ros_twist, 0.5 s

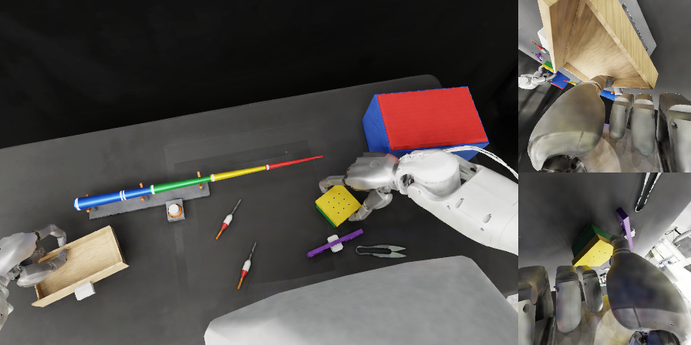R 429 -192 40, -15 32 -94, -89 -46 -1, 72, tips -51 -55 202, -50 -140 200, -19 -77 100, 0 -79 94, 19 -84 81. L 444 421 58, 13 -49 -87, 97 25 0, 4, tips -37 91 190, -36 101 190, -17 76 101, 2 78 95, 22 81 85. Camera 191 52 875, 38 -8 -92, -20 -98 0

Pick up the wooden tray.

right_twist: {linear: {x: 0.000, y: 0.000, z: 0.000}, angular: {x: 0.00, y: 0.00, z: 0.00}}
right_gripper: {position: 0.088}
right_thumb: {thumb_x: 0.000, thumb_y: 0.000, thumb_z: 0.000}
right_index: {index_x: 0.000, index_y: 0.000, index_z: 0.000}
right_middle: {middle_x: 0.000, middle_y: 0.000, middle_z: 0.000}
right_ring: {ring_x: 0.000, ring_y: 0.000, ring_z: 0.000}
right_little: {little_x: 0.000, little_y: 0.000, little_z: 0.000}
left_twist: {linear: {x: 0.000, y: -0.003, z: 0.020}, angular: {x: 0.00, y: 0.00, z: 0.00}}
left_gripper: {position: 0.000}
left_thumb: {thumb_x: 0.000, thumb_y: 0.000, thumb_z: 0.000}
left_index: {index_x: 0.000, index_y: 0.000, index_z: 0.000}
left_middle: {middle_x: 0.000, middle_y: 0.000, middle_z: 0.000}
left_ring: {ring_x: 0.000, ring_y: 0.000, ring_z: 0.000}
left_little: {little_x: 0.000, little_y: 0.000, little_z: 0.000}
